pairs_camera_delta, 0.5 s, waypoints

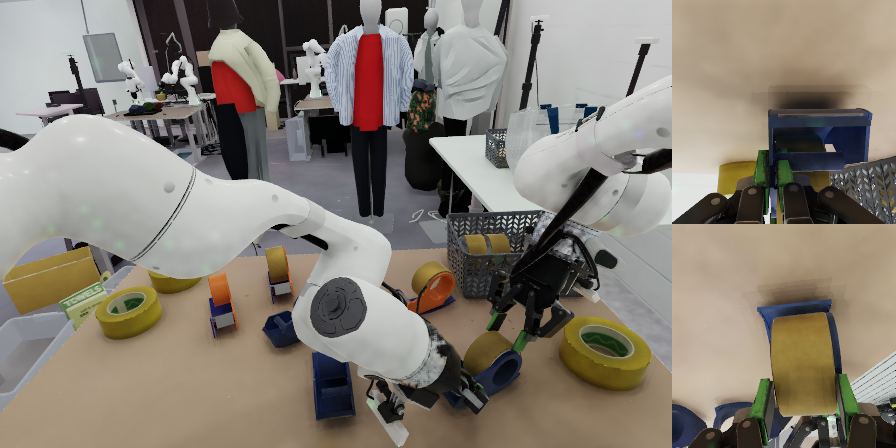R 293 193 635, -37 90 22, 43 38 -82, 45. L 221 264 598, 64 51 58, -43 -38 82, 4. Camera 569, -7 -89 -45

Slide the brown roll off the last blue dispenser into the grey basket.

R: position x=-22 y=-32 z=+44 grip=-40 | L: position x=+0 y=+0 z=+0 grip=-4
